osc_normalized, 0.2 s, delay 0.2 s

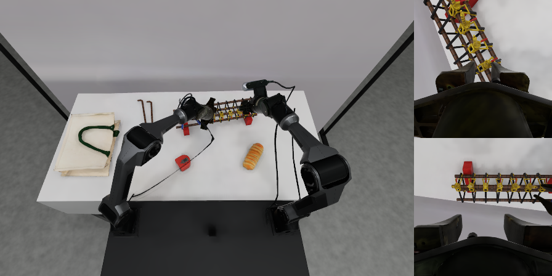R 408 -196 300, 61 7 -79, -17 99 -4, 58. L 453 -38 173, 48 -35 -80, -75 32 -59, 24. Camera -161 3 1003, 51 -1 -86, -1 -100 1

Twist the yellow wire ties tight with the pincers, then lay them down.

[0.056, 0.159, -0.073, -0.024, -0.021, 0.019, -0.53, -0.016, 0.151, 0.105, 0.055, -0.048, -0.044, 0.49]
